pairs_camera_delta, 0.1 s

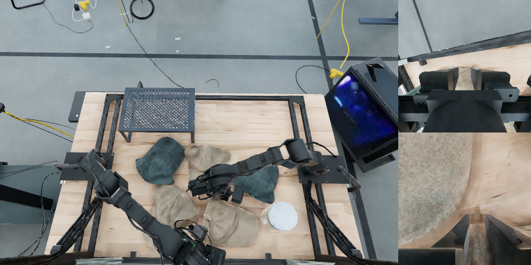R 79 259 967, 6 50 87, 96 22 -19, 14. L 29 425 822, 48 46 75, -83 -3 55, 20. Camera 1016, 0 -42 -91

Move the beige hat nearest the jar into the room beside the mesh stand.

R: position x=+4 y=+0 z=+2 rotation rx=+0.0 ry=-0.9 rz=+1.1 grip=+7 | L: position x=+0 y=+0 z=+0 grip=-1
